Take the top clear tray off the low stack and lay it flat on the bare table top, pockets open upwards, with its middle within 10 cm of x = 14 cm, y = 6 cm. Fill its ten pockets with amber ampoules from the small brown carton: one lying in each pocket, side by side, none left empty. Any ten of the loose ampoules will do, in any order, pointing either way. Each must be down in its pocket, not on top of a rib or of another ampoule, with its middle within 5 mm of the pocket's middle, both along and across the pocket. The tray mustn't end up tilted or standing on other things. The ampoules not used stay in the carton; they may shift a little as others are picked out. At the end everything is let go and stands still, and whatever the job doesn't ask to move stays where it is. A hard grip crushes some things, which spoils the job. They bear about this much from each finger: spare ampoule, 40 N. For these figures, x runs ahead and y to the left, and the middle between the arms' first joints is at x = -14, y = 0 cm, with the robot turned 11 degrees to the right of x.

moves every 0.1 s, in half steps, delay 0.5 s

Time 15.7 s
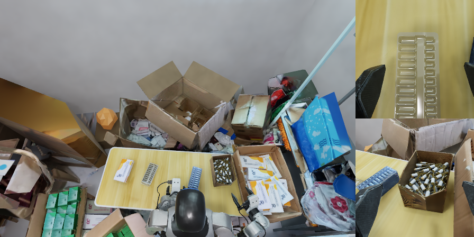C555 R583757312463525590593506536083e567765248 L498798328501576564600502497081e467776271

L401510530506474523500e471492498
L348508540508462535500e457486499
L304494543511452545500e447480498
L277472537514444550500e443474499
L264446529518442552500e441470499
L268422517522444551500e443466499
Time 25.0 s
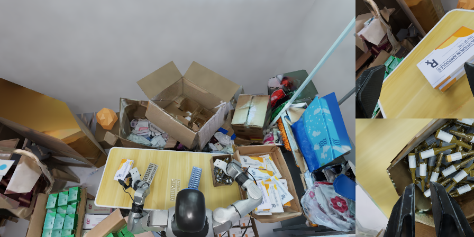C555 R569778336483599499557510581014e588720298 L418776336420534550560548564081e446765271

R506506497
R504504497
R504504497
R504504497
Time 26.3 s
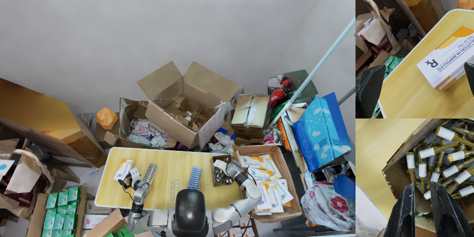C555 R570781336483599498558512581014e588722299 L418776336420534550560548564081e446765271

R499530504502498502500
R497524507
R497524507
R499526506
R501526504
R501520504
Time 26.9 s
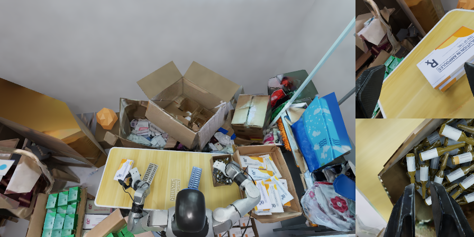C555 R570786335484599497558512581014e587724299 L418776336420534550560548564081e446765271

R501512504
R503508504
R500506502500500500495
R500504500500500498495
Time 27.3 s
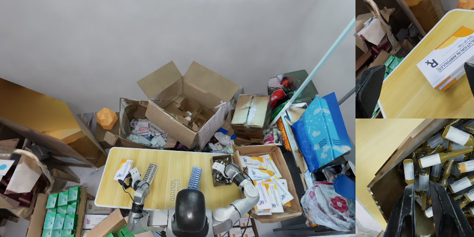C555 R569791336482598497557513581014e587727300 L418776336420534550560548564081e446765271

R499504496498500500494
R499504496498500500495
R499504496498500500495
R499504496500500500495
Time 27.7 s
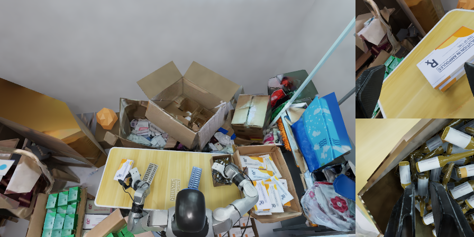C555 R569792336482598498557512581012e587728300 L418776336420534550560548564081e446765271

R499504496500500500495
R499492496498500500504
R499478496
R499474496
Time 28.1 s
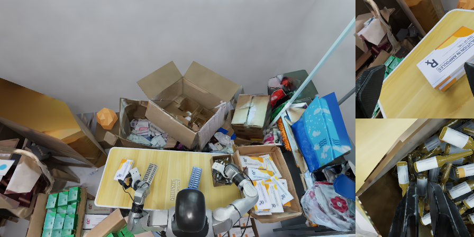C555 R569792337482598498557512581009e587728300 L418776336420534550560548564081e446765271

R501464504
R499460508
R497458509
R497458507
R497458507
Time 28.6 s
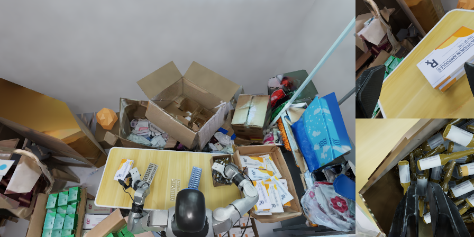C555 R569792336483599497557512581009e587727300 L418776336420534550560548564081e446765271

R497458507
R497460505
R497462507
R495462509
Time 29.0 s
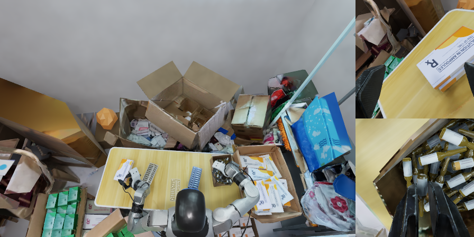C555 R569786336483599497557512582009e587725300 L418776336420534550560548564081e446765271

R494460511502502498500
R494460513
R494460511
R494462511500500500500
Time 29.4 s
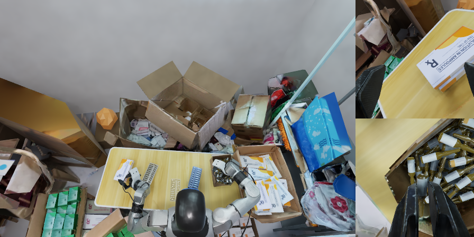C555 R568780337483598496557513581009e587722300 L418776336420534550560548564081e446765271

R496462511
R498474511
R501484508
R501490506
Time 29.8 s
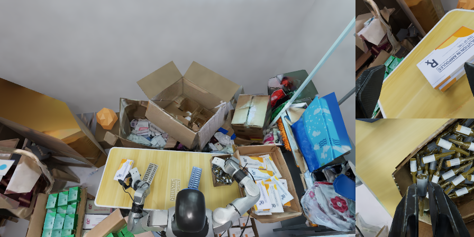C555 R567775338483599496557513581009e586719301 L418776336420534550560548564081e446765271

R501490508
R499488508
R499488508
R501492506
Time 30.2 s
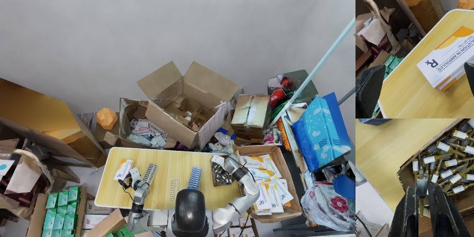C555 R566771338483598495556514581009e585717302 L418776336420534550560548564081e446765271

R500496502
R500496502
hold
hold
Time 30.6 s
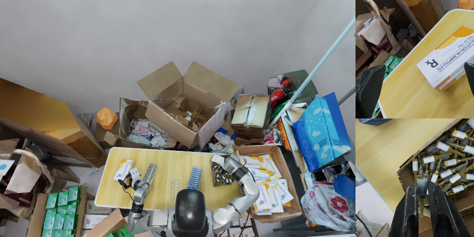C555 R566770339484599495557514581009e584717302 L418776336420534550560548564081e446765271

hold
hold
R494502503e498500502
R481508507500494500500e492504511
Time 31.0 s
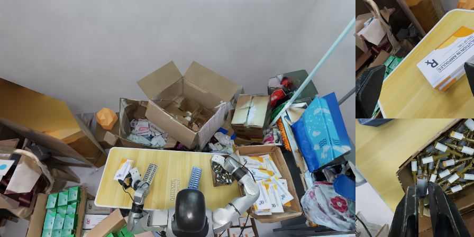C555 R566770339484599496557513581009e584716303 L418776336420534550560548564081e446765271

R462520514500490502500e481508523
R440532518500486502500e471514535
R420538519501484504500e460518543
R403544515501480504500e449520547
R392546511503480504500e438520546
R381550503502478502500e428522546
R373552492502476502500e417524541
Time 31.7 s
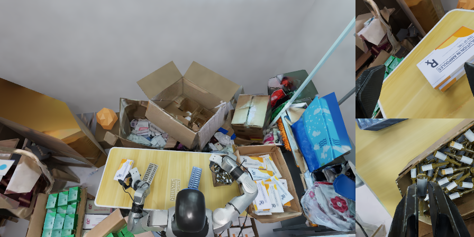C555 R562771341484599497553512584009e582717305 L418776336420534550560548564081e446765271

R371550480502476500500e412524534
R376548469504476499500e409522525
R380546458506478497500e407520517
R391542450505478495500e410518506
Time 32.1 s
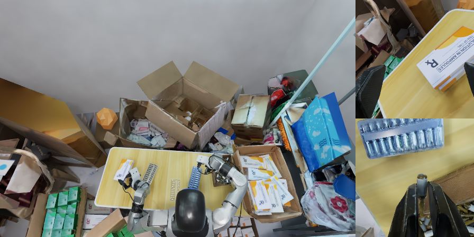C555 R543779344483598496540511591009e572721313 L418776336420534550560548564081e446765271

R402538445505480495500e415518497
R418534444505482495500e424516492
R433530446505484495500e433512488
R448524452505486495500e445510486
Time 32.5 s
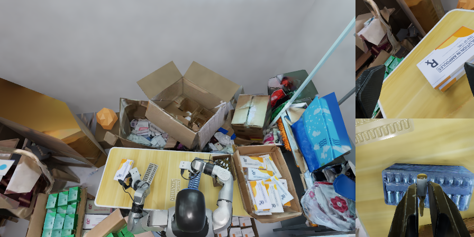C555 R519788341483598496524508597009e556725319 L418776336420534550560548564081e446765271

R463518461503490495500e460508488
R479512473502494498500e476506492
R494506487e489502496
R501504492
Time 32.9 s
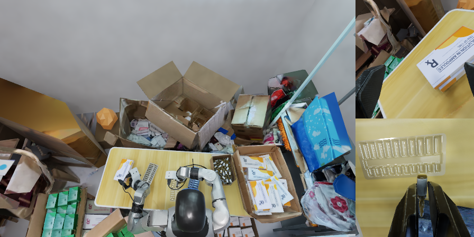C555 R500794331485599497509504599009e541729319 L418776336420534550560548564081e446765271

R501504492
R501504494
R501504492
R501504492
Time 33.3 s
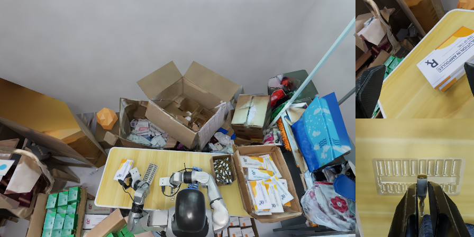C555 R494796325487599499503501600009e533730318 L418776336420534550560548564081e446765271

R499504494
R499502496
hold
hold
hold
